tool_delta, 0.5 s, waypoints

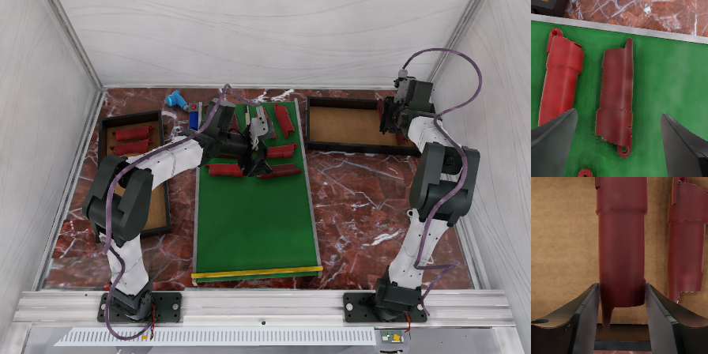R 391 869 708, 2 68 73, 100 1 -5, 36. L 15 828 550, 87 47 14, 17 -1 -99, 64. Camera 952, 1 86 51, 100 -1 0

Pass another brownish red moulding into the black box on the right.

R507512499496504501480 L487496506501498499499
